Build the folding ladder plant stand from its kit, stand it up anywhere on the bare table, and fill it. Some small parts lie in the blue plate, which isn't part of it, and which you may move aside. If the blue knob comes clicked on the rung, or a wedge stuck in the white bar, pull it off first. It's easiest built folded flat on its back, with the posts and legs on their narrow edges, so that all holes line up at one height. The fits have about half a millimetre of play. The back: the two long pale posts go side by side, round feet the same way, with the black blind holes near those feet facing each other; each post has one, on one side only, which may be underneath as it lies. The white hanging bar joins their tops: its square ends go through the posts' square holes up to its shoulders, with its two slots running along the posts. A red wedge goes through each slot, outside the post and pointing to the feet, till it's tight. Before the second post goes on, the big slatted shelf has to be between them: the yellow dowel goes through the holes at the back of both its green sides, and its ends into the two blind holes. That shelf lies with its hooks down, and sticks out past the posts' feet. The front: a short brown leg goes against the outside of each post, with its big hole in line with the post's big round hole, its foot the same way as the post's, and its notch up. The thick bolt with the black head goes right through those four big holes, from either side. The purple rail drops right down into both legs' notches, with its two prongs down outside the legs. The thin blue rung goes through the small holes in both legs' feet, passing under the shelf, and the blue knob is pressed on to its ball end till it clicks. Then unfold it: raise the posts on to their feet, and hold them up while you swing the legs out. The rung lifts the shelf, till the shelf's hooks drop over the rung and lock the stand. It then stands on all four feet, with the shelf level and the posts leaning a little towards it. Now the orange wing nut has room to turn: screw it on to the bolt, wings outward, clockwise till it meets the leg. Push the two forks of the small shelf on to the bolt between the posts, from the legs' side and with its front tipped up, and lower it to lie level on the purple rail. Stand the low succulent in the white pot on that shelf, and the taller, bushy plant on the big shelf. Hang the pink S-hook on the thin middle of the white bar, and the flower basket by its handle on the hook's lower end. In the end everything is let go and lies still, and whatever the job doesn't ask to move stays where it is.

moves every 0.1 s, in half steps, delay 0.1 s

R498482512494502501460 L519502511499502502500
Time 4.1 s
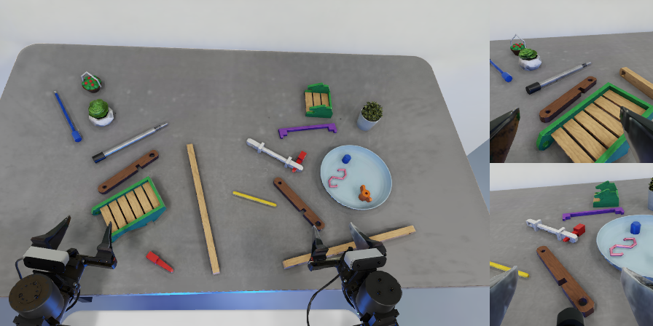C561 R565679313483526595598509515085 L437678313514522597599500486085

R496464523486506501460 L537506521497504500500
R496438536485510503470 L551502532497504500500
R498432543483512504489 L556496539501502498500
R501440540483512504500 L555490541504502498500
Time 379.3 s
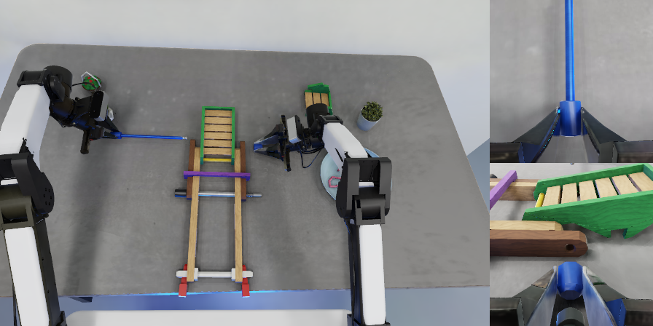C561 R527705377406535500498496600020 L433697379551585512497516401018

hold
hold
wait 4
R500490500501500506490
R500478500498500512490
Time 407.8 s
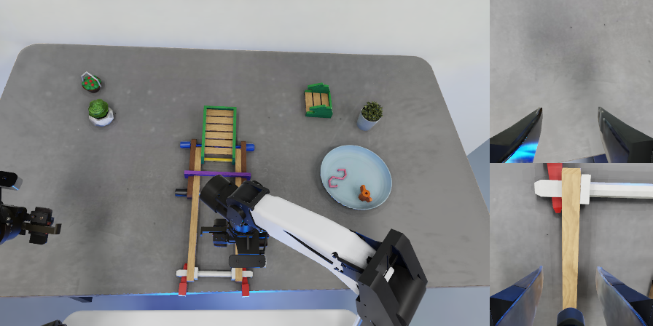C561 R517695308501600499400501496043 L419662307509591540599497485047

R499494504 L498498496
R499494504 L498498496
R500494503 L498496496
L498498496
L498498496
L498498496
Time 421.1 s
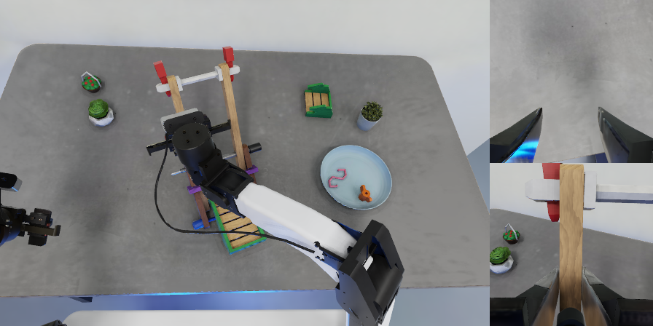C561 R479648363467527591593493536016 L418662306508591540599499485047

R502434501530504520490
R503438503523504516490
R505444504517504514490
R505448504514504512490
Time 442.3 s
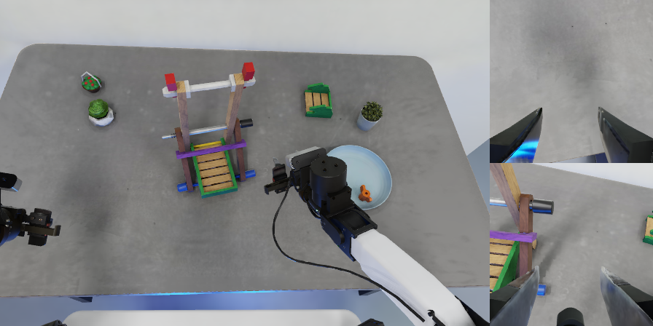C561 R540666349472551582593494535050 L418662306508591540599499485047

R555556475462498486500
R562560476458498485500
R555554478463498488500
R555556475461498488500
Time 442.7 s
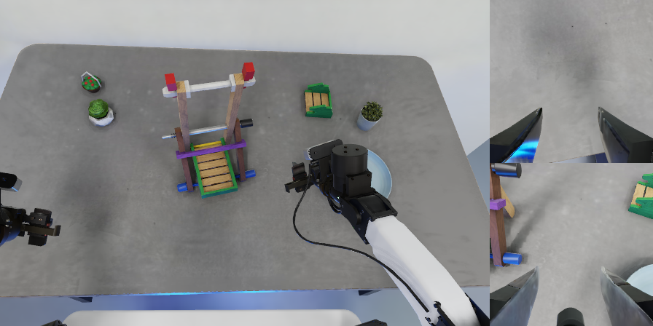C561 R551670348477566571593493536050 L418662306508591540599499485047

R560556475458498488500
R553550477462498489500
R553552471459498489500
R558552471456498490500
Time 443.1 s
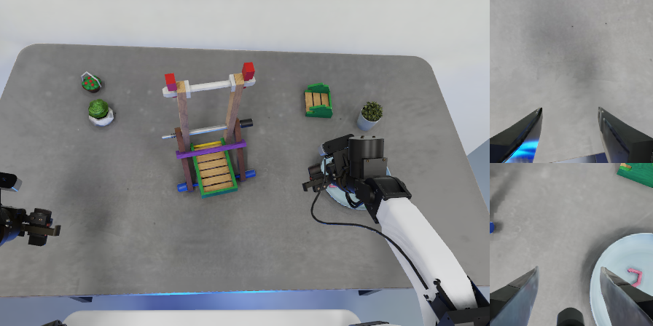C561 R562676348482579559592493538050 L418662306508591540599499485047

R553548471461500491500
R553548468461498491500
R560548469456498490500
R551544470461498491500
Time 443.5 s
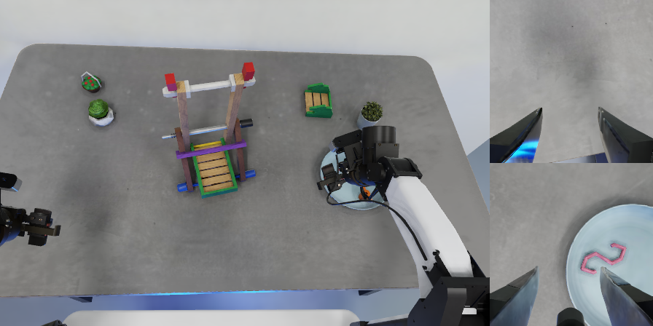C561 R573681347487589543592494540050 L418662306508591540599499485047

R552546466459498489500
R554544467459500489500
R554542467461502491500
R544536466464500493500
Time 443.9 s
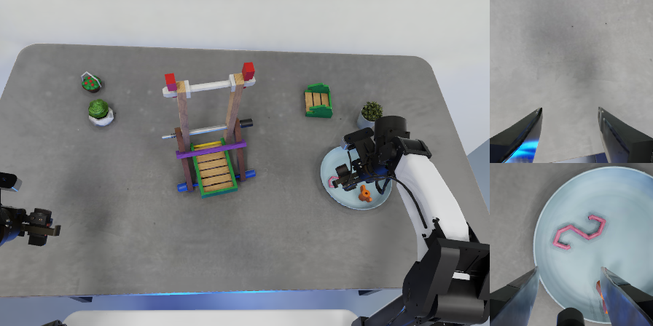C561 R584686346494596527591495541050 L418662306508591540599499485047

R534532469468500494500
R530530468470500496500
R524526468474500497500
R519524469476500498500
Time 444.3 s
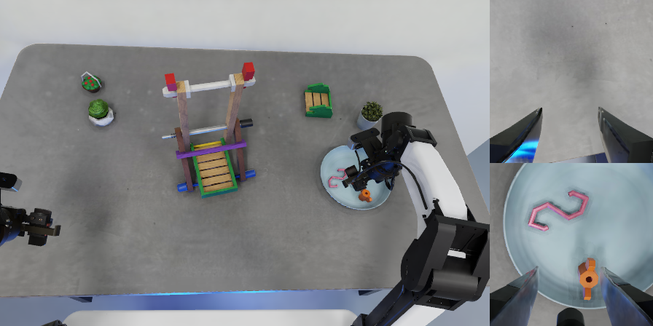C561 R591689345498599515591495542050 L418662306508591540599499485047

R512520471480502499500
R509520471480502499500
R509518474480502499500
R510520472480502499500
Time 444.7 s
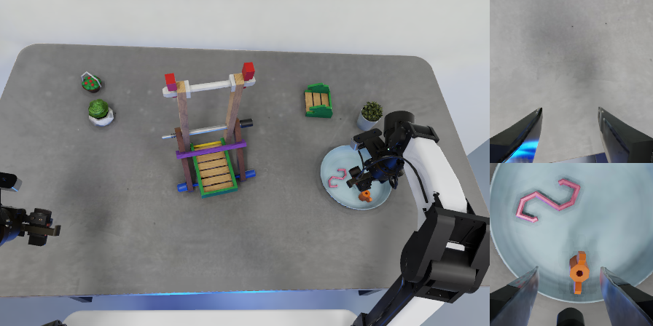C561 R594690345500599510591496542050 L418662306508591540599499485047

R512520471480502499500
R509518471482502500500
R502516473483502502500
R497514472486502501500
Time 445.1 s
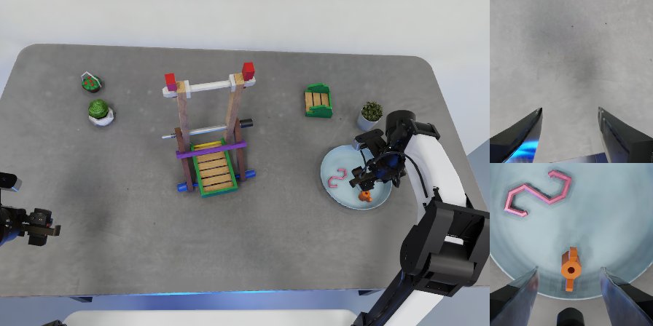C561 R596692345502600507591496542050 L418662306508591540599499485047

R496514473486502501500
R496514473487502503500
R495512475487500503500
R495512475487502503500
R493512474487502503500
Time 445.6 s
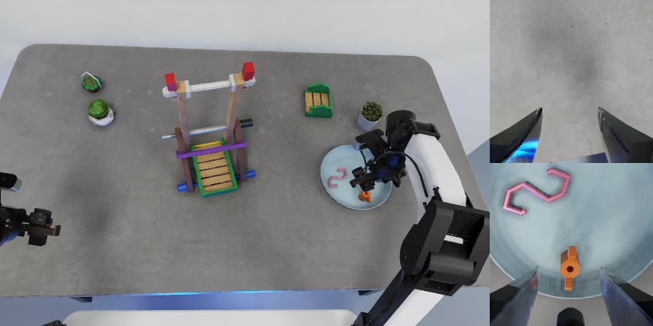C561 R596692345502600506590496542050 L418662306508591540599499485047

R493514474487502503500
R495512475487502503500
R495512475487502503500
R495512475487502503500
R495512475487502503500
R495512475487502503500
R495512481490500502500
R496508486493500502500
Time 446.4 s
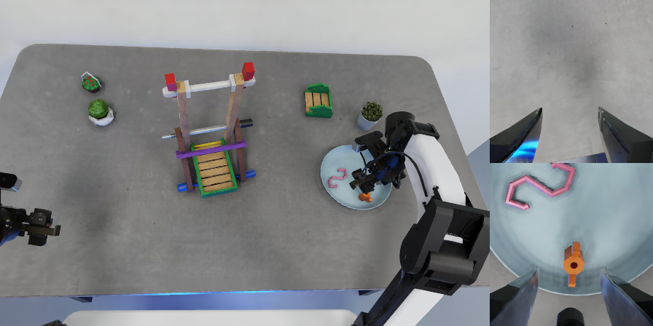C561 R596692343501600503591498542050 L418662306508591540599499485047

R498504493
R499502494
R498502496
R498502496
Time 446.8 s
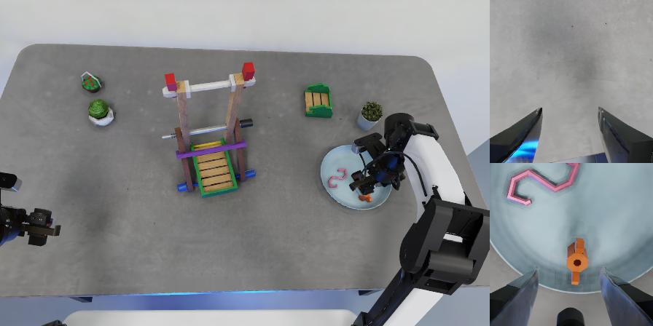C561 R596693342501600501591499542050 L418662306508591540599499485047

R498502496
R498502496
R498502496
R498502496
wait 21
R507516504500508500500
R513532506500516500500
R513542506501516498500
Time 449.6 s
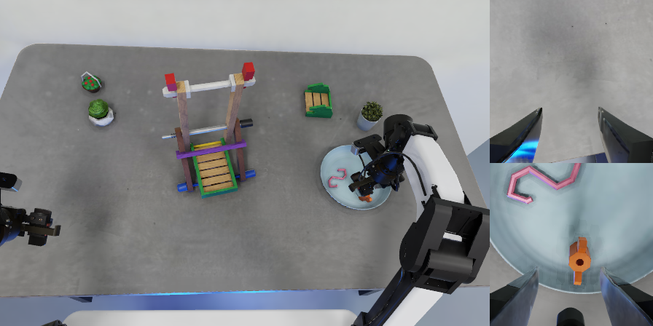C561 R596695341500600500591500541050 L418662306508591540599499485047

R510542506504512498500
R506534508504506498500
R505528509
R504514508501502498492
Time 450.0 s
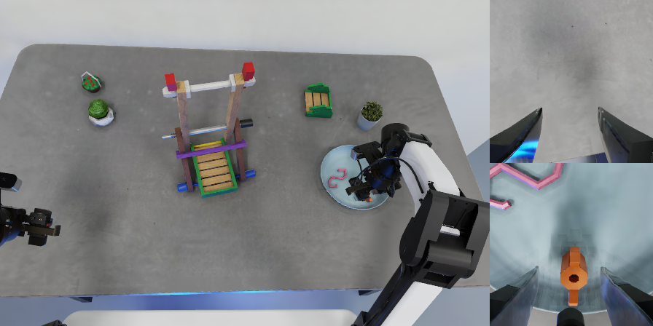C561 R597702341500600500594500535050 L418662306508591540599499485047

R502506504501502498492
R503500503501502498494
R502498504
R503498503
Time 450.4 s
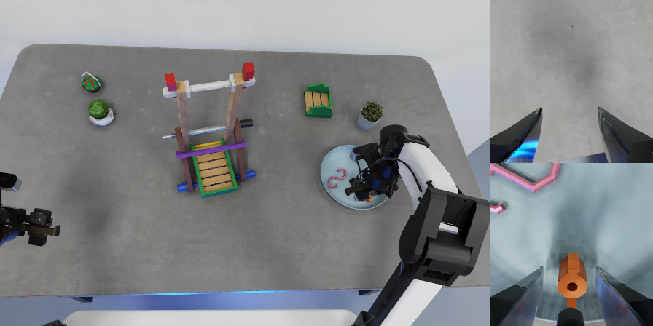C561 R598704342500600500594500534042 L418662306508591540599499485047

R503498503
R502498504
R502498504501500498460
R503498503501500498460
R503498503501500498473
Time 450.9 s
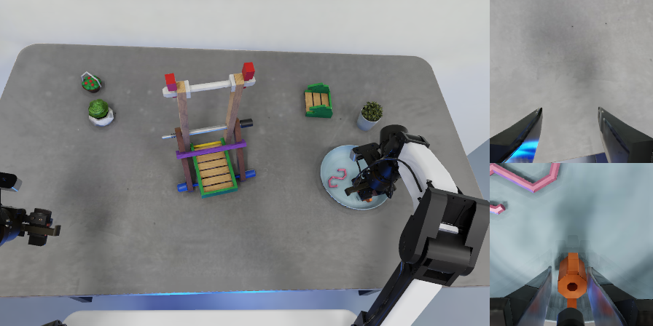C561 R598704342500600500594500534024 L418662306508591540599499485047

R503498503501500498480
R502498504501500498480
R503498503501500498480
R503482503
R503466503
R502450501
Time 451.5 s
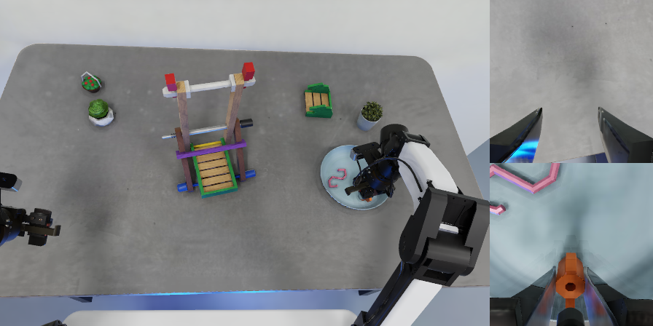C561 R598703342500600500594500534021 L418662306508591540599499485047

R501444498
R501462498
R501484498
R501494498
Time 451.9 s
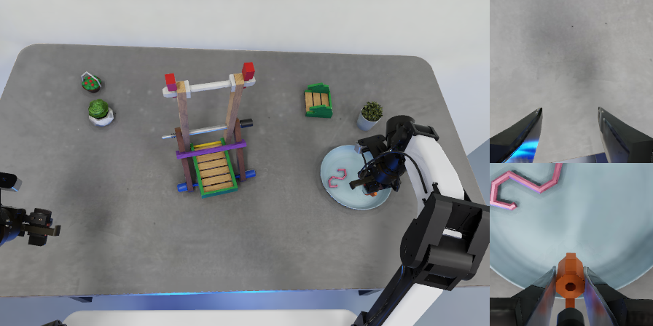C561 R598696342500600500594499534021 L418662306508591540599499485047

R502494501
R502494501
R502494501
R502496501
R502496501
R502496501
R502496501
R502496501
R502496501
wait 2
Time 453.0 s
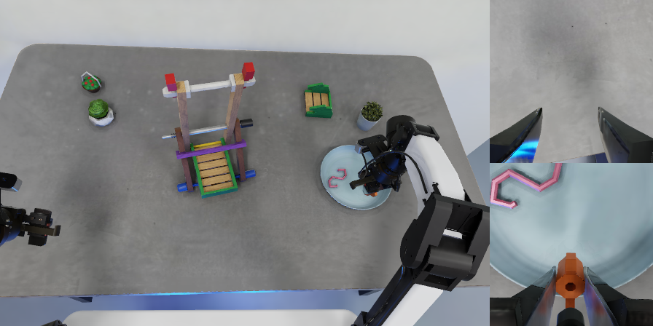C561 R598695342501600500594499534021 L418662306508591540599499485047

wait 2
R481490495500494500490
R459480489500488500490
R438474484500484500490
R431474479499482502490
R433476478499482502490
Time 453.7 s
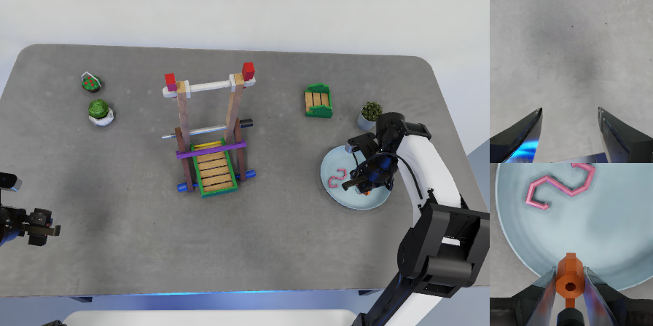C561 R590691341501600501591498542021 L418662306508591540599499485047

R433478478497482500490
R430482478497482500490
R427482478497482500490
R452488483497490500490
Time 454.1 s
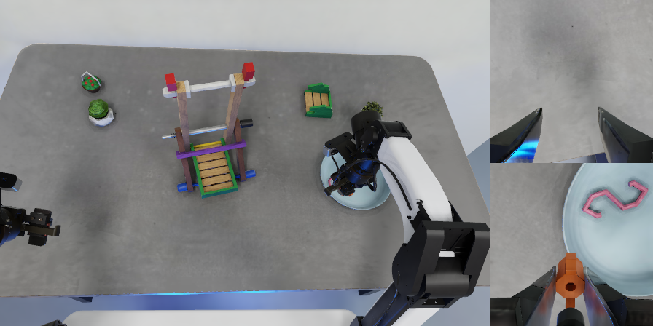C561 R576686337501600501584499554021 L418662306508591540599499485047

R452492483497490500490
R442494482500486500490
R424492478500480500490
R450496485500488500490
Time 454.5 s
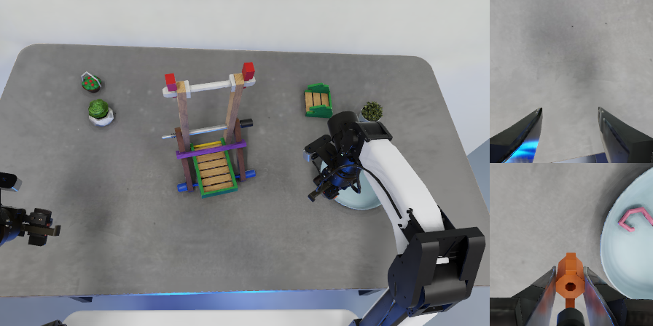C561 R565684334501600501578499562021 L418662306508591540599499485047

R453500484498488499490
R443500484498486499490
R424500478497480500490
R449502486499488502490
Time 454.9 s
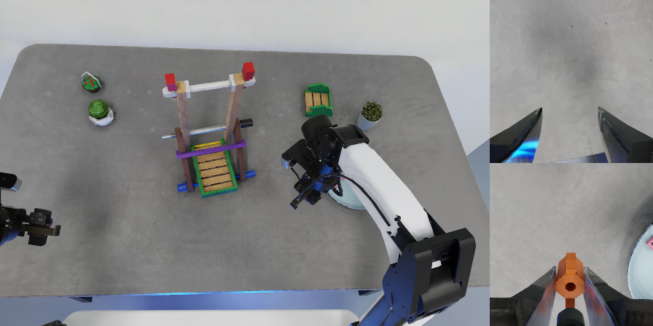C561 R554683331501600502571498571021 L418662306508591540599499485047

R452504486497488500490
R440506484497486500490
R423506480497482500490
R449506486498488499490
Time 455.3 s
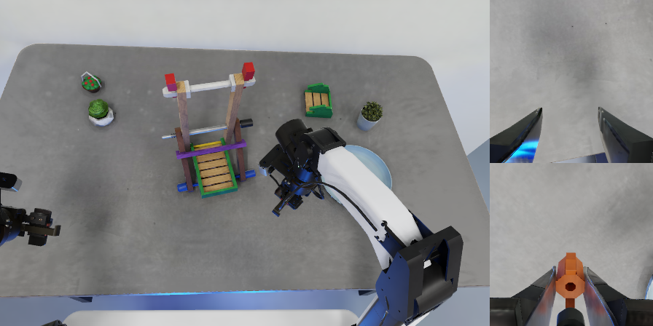C561 R542683328500600502563499578021 L418662306508591540599499485047

R451506487498488499490
R442506485498486499490
R426506480497482500490
R450506485497488500490
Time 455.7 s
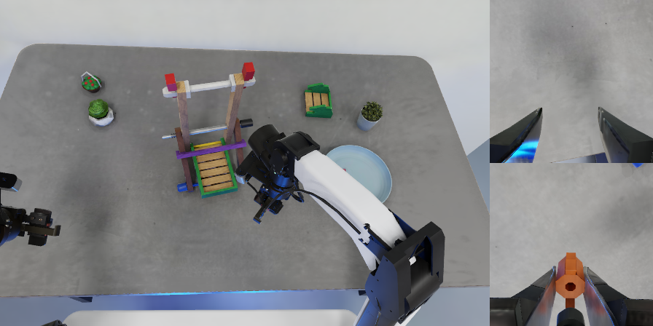C561 R531683325500600502554498584021 L418662306508591540599499485047

R451510487497488500490
R440512484498484499490
R424514478498480499490
R448512485498488499490
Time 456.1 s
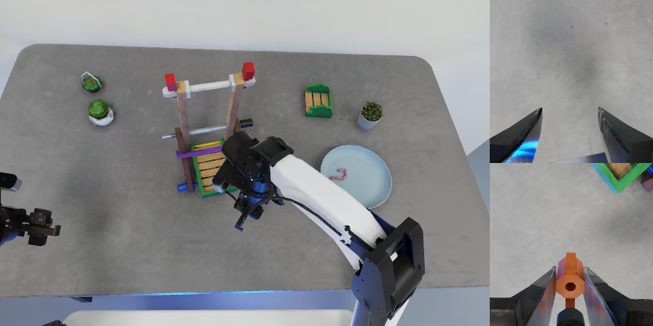C561 R520684322500600502544499590021 L418662306508591540599499485047

R452516489498488499490
R443522487498486499490
R427526481497482497490
R451520487498488499490
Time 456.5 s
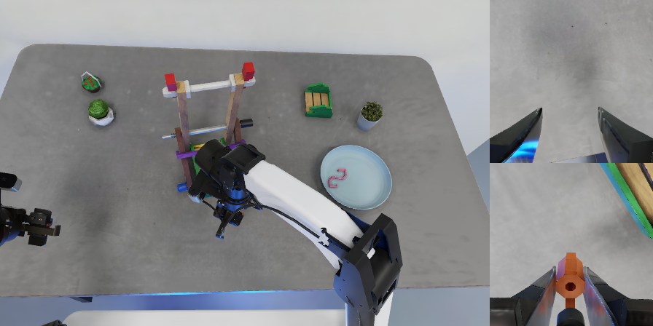C561 R509686319500600502535499594021 L418662306508591540599499485047

R455524488498488499490
R445528488498484499490
R430536483498480499490
R452528486498486499490
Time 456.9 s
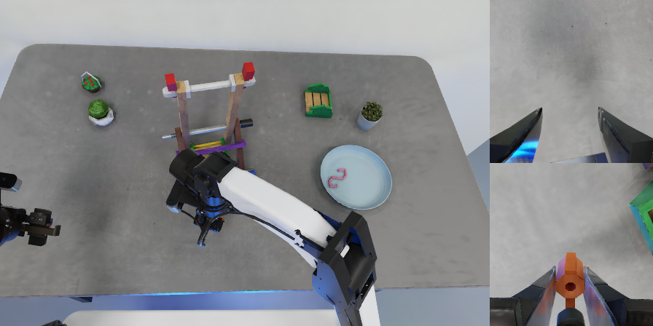C561 R498690317500600501526499597021 L418662306508591540599499485047

R467534493498492499490
R474540497498494499490
R474544494498492499490
R478534495500494500490
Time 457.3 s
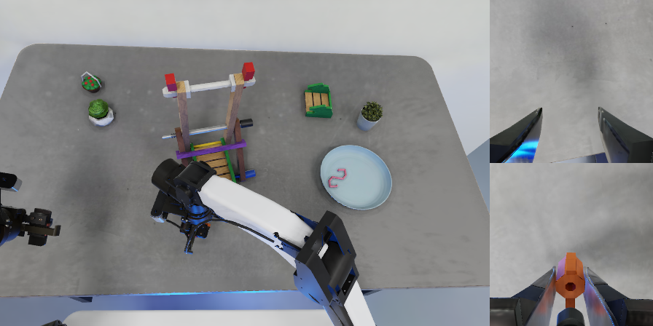C561 R492696315500600501520499598021 L418662306508591540599499485047

R488530498
R496530499
R500530500
R500528500
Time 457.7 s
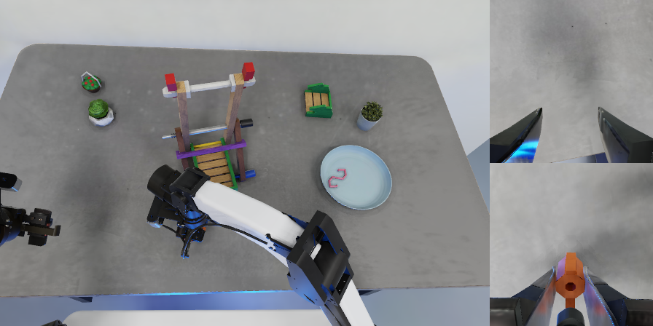C561 R490700314500600501518499598021 L418662306508591540599499485047

R500524500
R500524500
R500526500
R500524500
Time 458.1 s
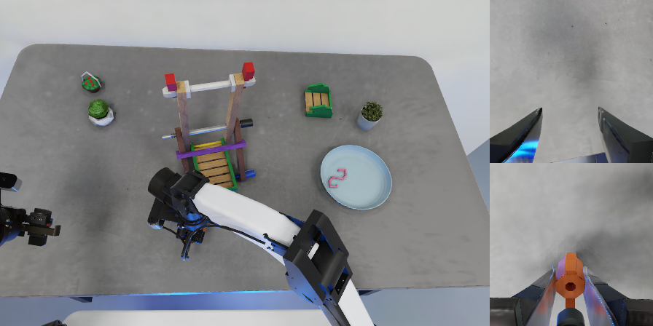C561 R490702314500600501518499598021 L418662306508591540599499485047

R502518501
R502512501
R503510500
R503510500
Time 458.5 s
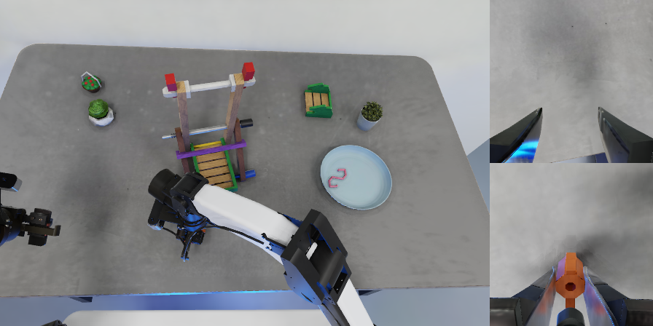C561 R489704314500600501518499598021 L418662306508591540599499485047

R503510500
R503510500
R503510500
R503510500
R500506500
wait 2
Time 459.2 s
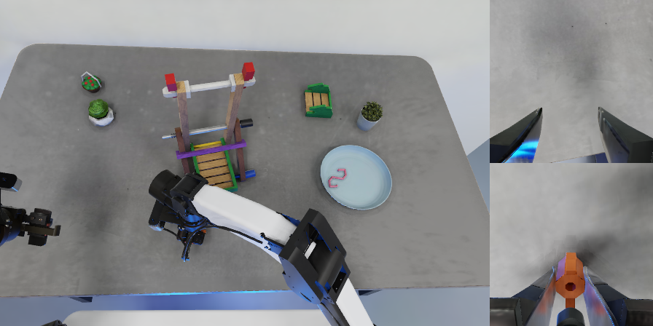C561 R490705314500600501518499598021 L418662306508591540599499485047

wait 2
R500500500500500500517
R500500500500500500517
R500500500500500500515
hold
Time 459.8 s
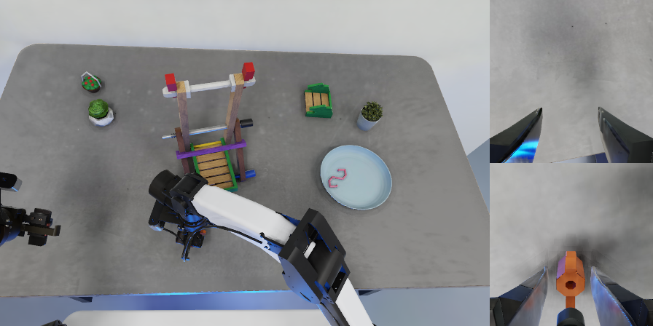C561 R490705314500600501518499598035 L418662306508591540599499485047

hold
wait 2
R500482500 L513506503499508504500
R500464500 L525510505498516506500
R501450498 L540520505496526507500
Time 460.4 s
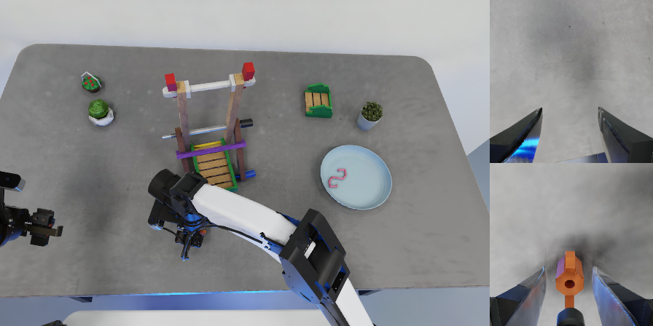C561 R489703315500600501518499598037 L420662307508591540598500481047

R504444495 L552526507494534508500
R511440496 L559528508494538510500
R519440495500504500500 L560530509493540512500
R545454496503512503500 L556528508493536512500
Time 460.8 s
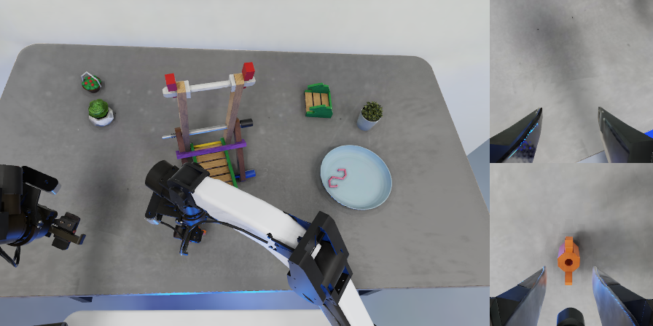C561 R490694315500600501518499598037 L430667308512593534591503459047

R568468497505520507500 L549526507494532510500
R565478500505520507500 L539520506497526510500
R561478504508522509500 L536518507496526507500
R564478501509522508500 L539520506496528507500
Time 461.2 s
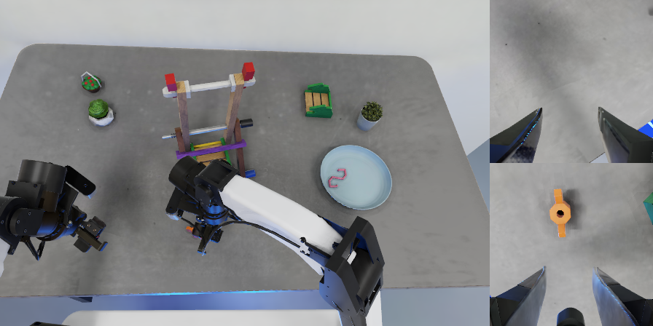C561 R501689314498600503528498596037 L439671309513595528581506441047

R570474504509524508500 L540520508496528507500
R570476504509524508500 L542520506495528509500
R572476501509524508500 L542520506495528509500
R572476501509522508500 L540518508498528509500
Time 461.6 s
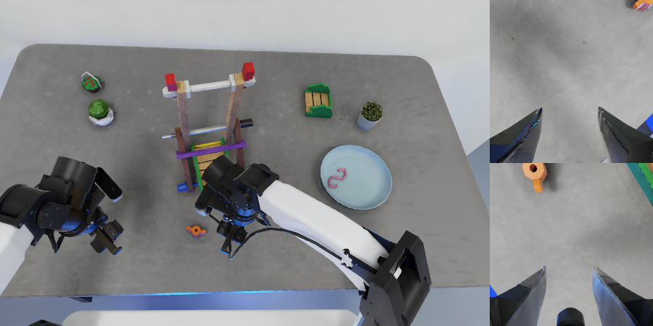C561 R515685313495600507541496591037 L447675309513597522568507427047

R571476502509522508500 L542516509498528509500
R571476502509524508500 L542516509498528509500
R571476502509524508500 L542518509496528507500
R572476501509522508500 L546520507496530507500
